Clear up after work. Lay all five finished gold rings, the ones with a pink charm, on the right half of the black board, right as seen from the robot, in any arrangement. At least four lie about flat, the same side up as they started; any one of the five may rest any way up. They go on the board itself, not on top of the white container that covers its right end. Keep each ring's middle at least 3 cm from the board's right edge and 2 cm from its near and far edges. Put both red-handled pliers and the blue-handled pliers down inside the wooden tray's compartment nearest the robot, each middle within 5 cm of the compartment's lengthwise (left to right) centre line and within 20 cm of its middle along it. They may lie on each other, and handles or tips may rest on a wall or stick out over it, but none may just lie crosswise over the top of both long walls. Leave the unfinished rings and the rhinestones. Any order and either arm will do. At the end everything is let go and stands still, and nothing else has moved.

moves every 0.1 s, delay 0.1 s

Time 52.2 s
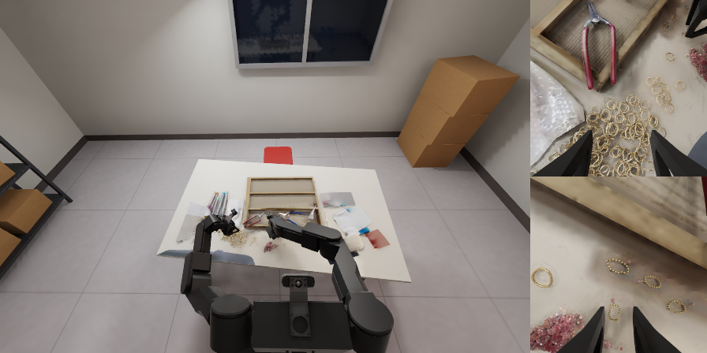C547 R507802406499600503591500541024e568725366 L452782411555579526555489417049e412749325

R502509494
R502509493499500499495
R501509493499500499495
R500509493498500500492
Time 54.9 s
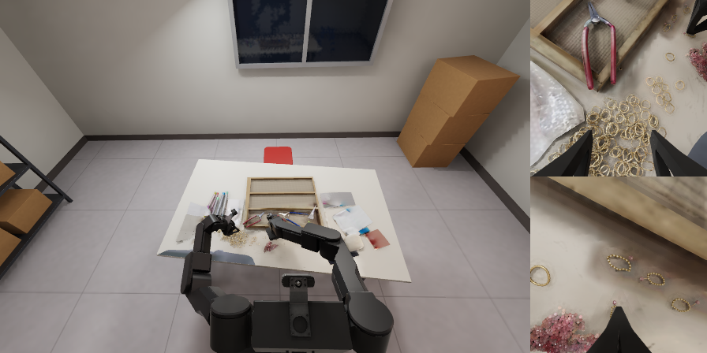C547 R507803405500600502591500540003e567726366 L452782411555579526555489417049e412749325

R498494501501499501518
R498494502
R499494502
R499495502
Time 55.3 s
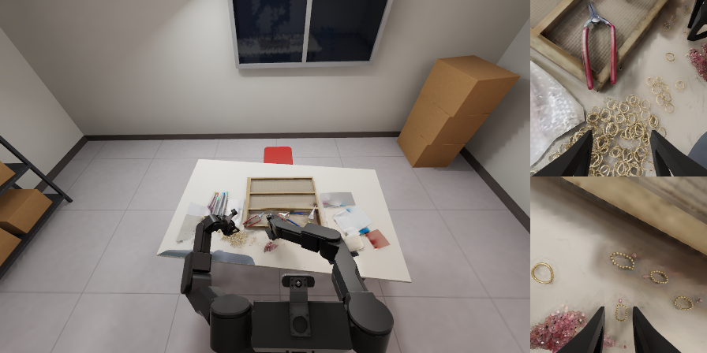C547 R507803404500600502591500541023e567726366 L452782411555579526555489417049e412749325

R499495503
R500496503
R500496503
R501497503
R501497503
R502497503
R501498503
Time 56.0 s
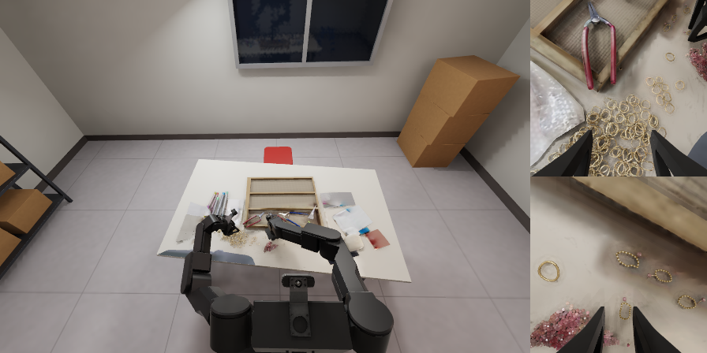C547 R506802404499600502591500541023e567726366 L452782411555579526555489417049e412749325

R502499502
R502500501
hold
hold
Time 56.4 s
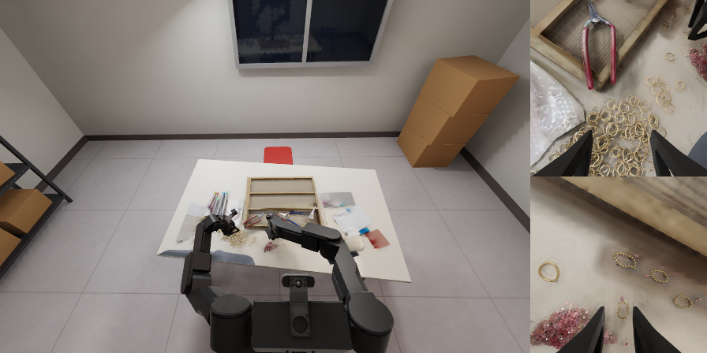C547 R506802404499600502591500541023e568725366 L452782411555579526555489417049e412749325

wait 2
R502501499
R505501498
R504503498
R502505499
R500507498
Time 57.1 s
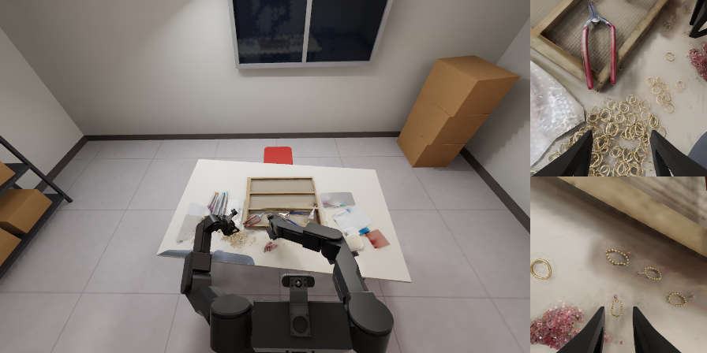C547 R508802405499600502591500541023e569725366 L452782411555579526555489417050e412749325

R500509497
R502510496
R503510496
R503511495
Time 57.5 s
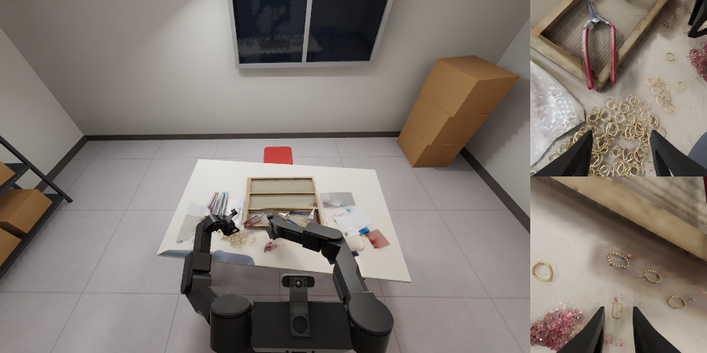C547 R508802405498600503591500542023e569725366 L452782411555579526555489417050e412749325

R504512495
R504512495
R504511494e498502499
R504511494
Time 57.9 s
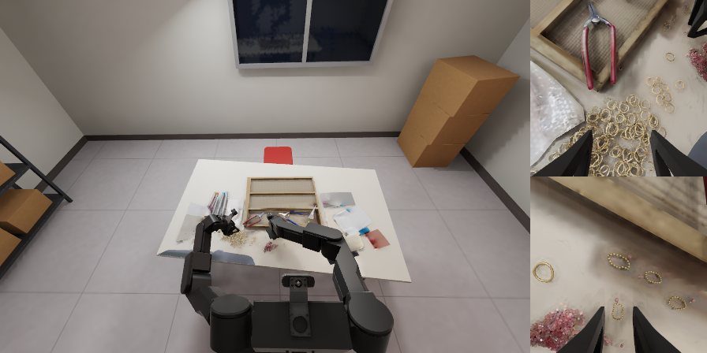C547 R507802405497600504591501542023e569725366 L452782411555579526555489417050e412749325

R505510496
R504507498
R504506498
R502505498
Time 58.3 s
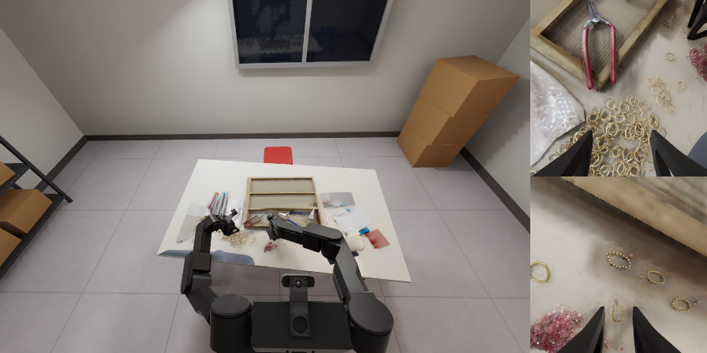C547 R508803404498600503591501541023e569725366 L452782411555579526555489417050e412749325

R502505497
R501504498
R501504498
R501504498499500499495
R501504498499501499495
R501504498499501499492
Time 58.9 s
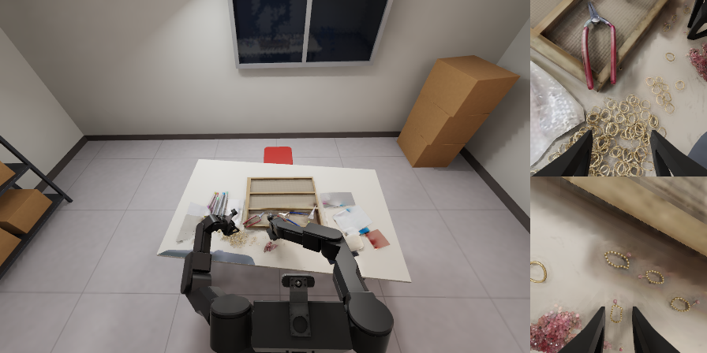C547 R508803404498600503591500541021e569725366 L452782411555579526555489417050e412749325

R499504497499500500492
R499504497499499500492
R499504496499500500494
R499504496499500500495
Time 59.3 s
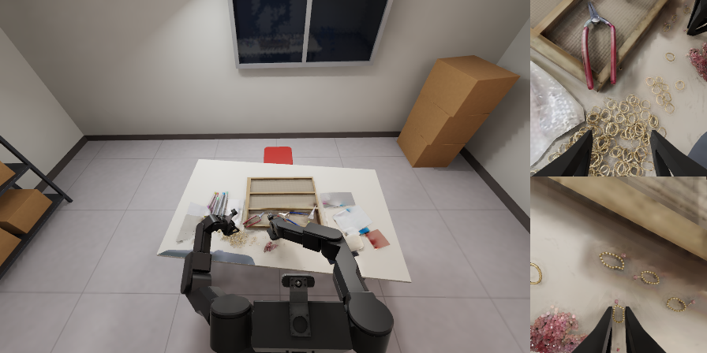C547 R509803405499600503591500541010e569725366 L452782411555579526555489417050e412749325

R498504496499499500495
R498504496499499500495
R499504496499500500495
R499504496499500500506
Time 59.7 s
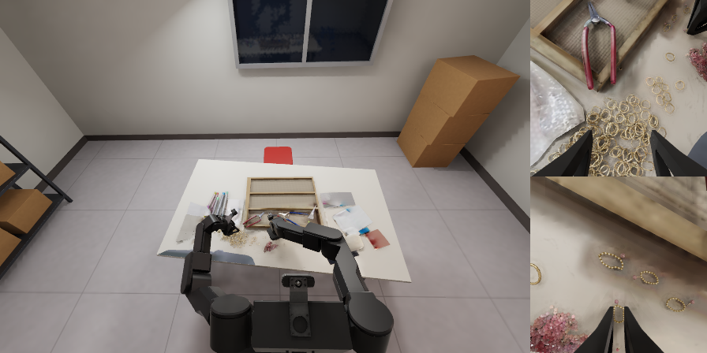C547 R509803405499600503591500541009e569725366 L452782411555579526555489417050e412749325

R498504496
R498504496
R499504496
R498504496
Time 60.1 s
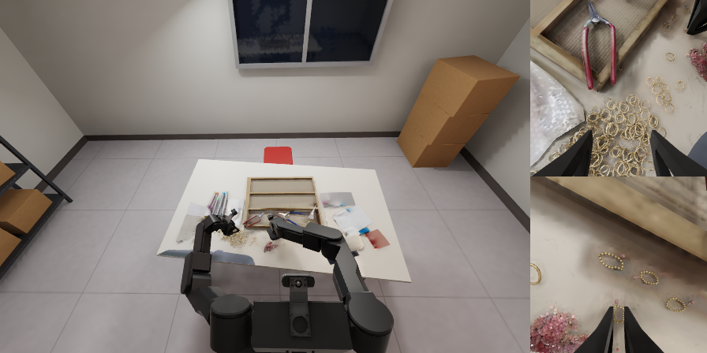C547 R509803405499600503591500541009e569725366 L452782411555579526555489417050e412749325

R498504496
R499504496
R499504496
R499496496
R498489496
R506474495500498500500
R513460496501496501500
R538464497502492502500
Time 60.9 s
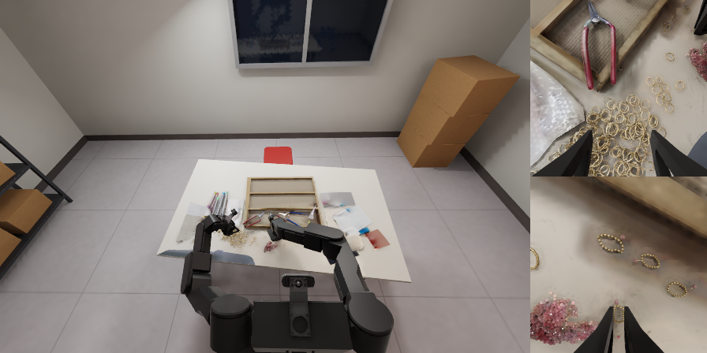C547 R511801402500600500591500540009e573724366 L452782411555579526555489417050e412749325

R556476494503490502500
R570490485501490501500
R568492482501489501500
R562490483502488501500
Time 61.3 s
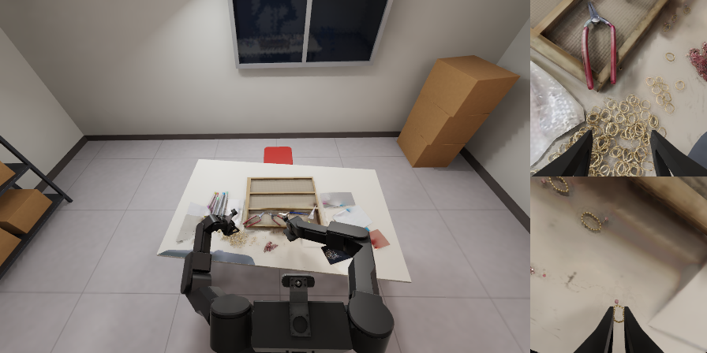C547 R535796398499600500587500550009e597719364 L452782411555579526555489417050e412749325

R562489483502489501500
R565488486502490501500
R567487488502490500500
R567487489502491500500
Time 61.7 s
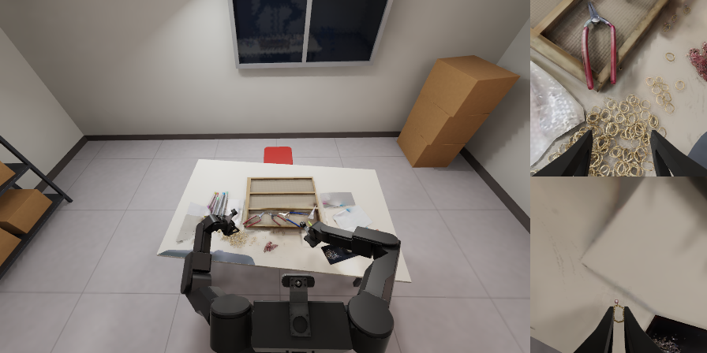C547 R562796390498600499578502562009e621714353 L452782411555579526555489417050e412749325

R565487489502491500500
R567488489503491500500e545483459
R567488490503491500500e540485457
R555495492502494501500
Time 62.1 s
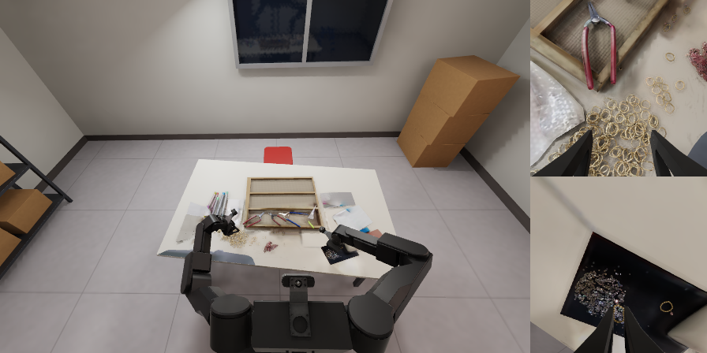C547 R589794384499600500568501573009e639707339 L452782411555579526555489417050e412749325

R545505493501496500500
R525512498
R513515500
R505514499
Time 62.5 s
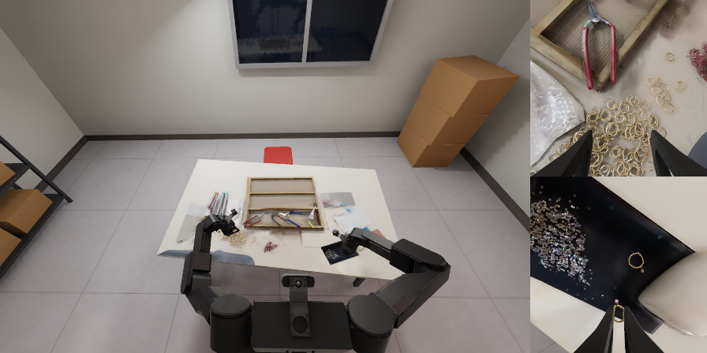C547 R604797381498600502564500576009e646705330 L452782411555579526555489417050e412749325

R502509500
R498504502
R497502503
R496501502
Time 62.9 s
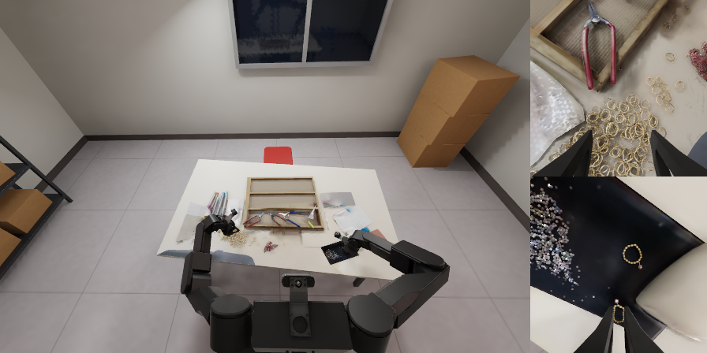C547 R606800381499600501565500576009e646706330 L452782411555579526555489417050e412749325

R495500502
R494500502
R494499502
R494499502
R495499502
R496499502
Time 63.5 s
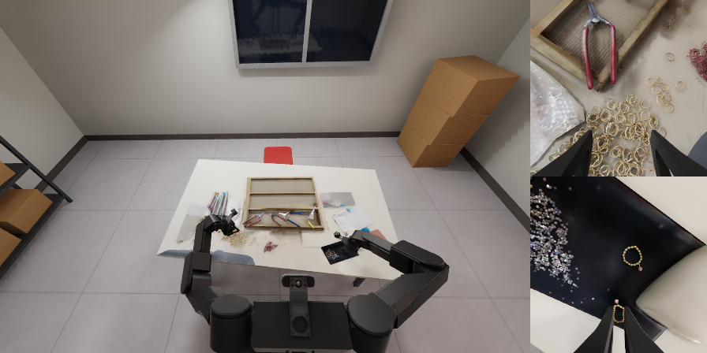C547 R606801381499600501565500576009e646706330 L452782411555579526555489417050e412749325

R498499501
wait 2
R499501501
R499503501
R499504500
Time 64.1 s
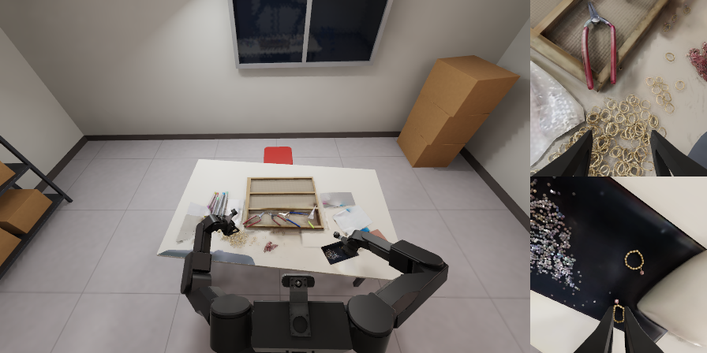C547 R605801381498600502564500577009e645707331 L452782411555579526555489417050e412749325

R501505499
R502505499499501500514
R503504499499501500505
R502503499
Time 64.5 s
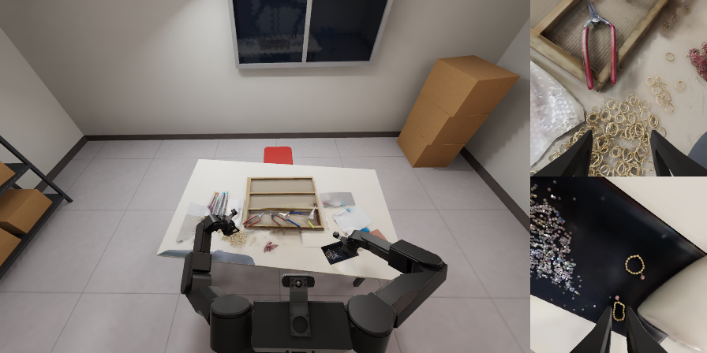C547 R605801382498600502564500577015e645707331 L452782411555579526555489417050e412749325

R501502498
R501502498
R501502498
R502501499
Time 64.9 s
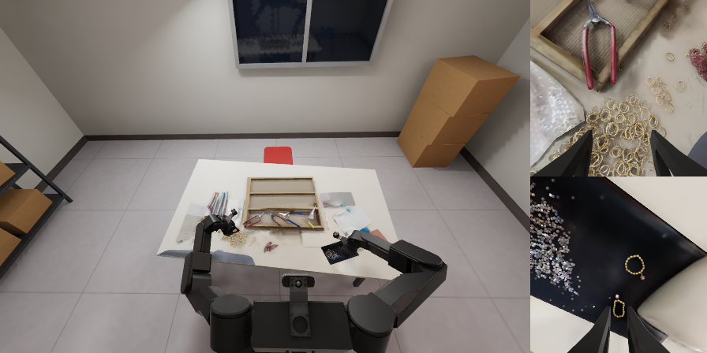C547 R605802382498600502564500577014e645707331 L452782411555579526555489417050e412749325

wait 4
R500498500
R500496500
R500487500
R499477501
R481471509502497501512
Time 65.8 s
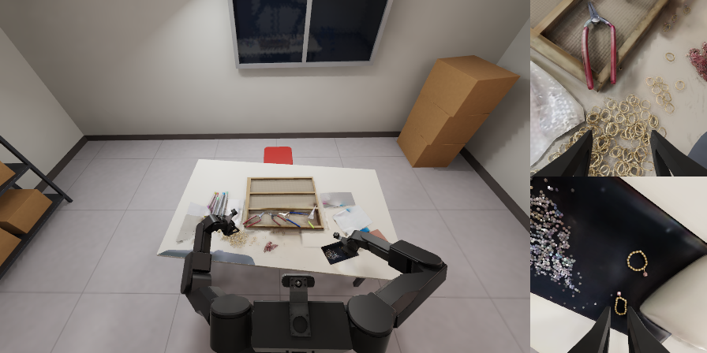C547 R605801380499600499565501576014e645707332 L452782411555579526555489417050e412749325

R464468519504494501512
R439476526504490502508
R422485528503487503500
R419489528502487503500e460517540
